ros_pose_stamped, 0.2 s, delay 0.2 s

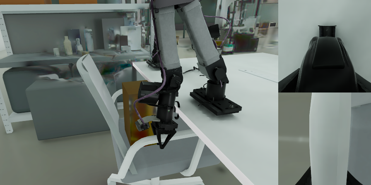R -205 -342 -111, -19 -18 -97, -1 98 -18, 27. L 247 123 45, 15 -25 -96, -80 -60 3, 51. Camera -401 -880 302, 21 91 -36, 97 -23 -3
right_pose: {position: {x: -0.2052, y: -0.3417, z: -0.1114}, orientation: {x: -0.004, y: -0.991, z: 0.090, w: 0.095}}
right_gripper: {position: 0.0271}
left_pose: {position: {x: 0.2469, y: 0.1230, z: 0.0446}, orientation: {x: 0.886, y: -0.441, z: 0.124, w: 0.080}}
left_gripper: {position: 0.0512}

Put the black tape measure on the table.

right_pose: {position: {x: -0.1813, y: -0.3520, z: -0.1129}, orientation: {x: -0.006, y: -0.992, z: 0.116, w: 0.055}}
right_gripper: {position: 0.0695}
left_pose: {position: {x: 0.2503, y: 0.1201, z: 0.0437}, orientation: {x: 0.885, y: -0.440, z: 0.131, w: 0.082}}
left_gripper: {position: 0.0780}
